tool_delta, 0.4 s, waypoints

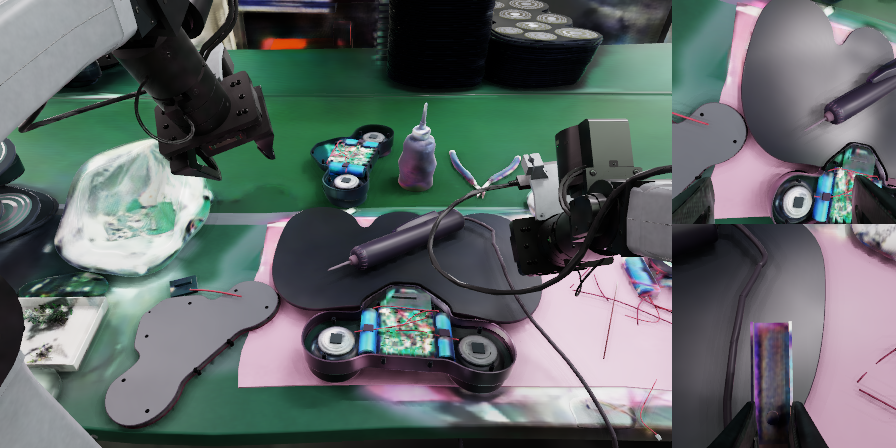R 252 437 455, 6 77 63, 99 -11 5, 17. L -116 290 462, 21 88 42, 94 -29 15, 64. Camera 541, -2 64 76, 100 3 0

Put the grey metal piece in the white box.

R565457471497535478483 L502531532493495489501
